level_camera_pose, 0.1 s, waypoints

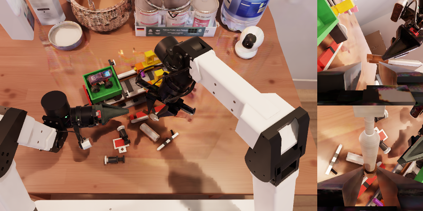R 4 649 296, -41 88 -22, -87 -30 39, 20. L -78 671 314, 98 7 17, 14 -91 -39, 28. Camera 784, 3 90 44, 100 -3 0
R501662324459588478413470539020 L481668328598507517514409461028

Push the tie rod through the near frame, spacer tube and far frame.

R501662324460589477413470539008 L484669328599507510511412454027
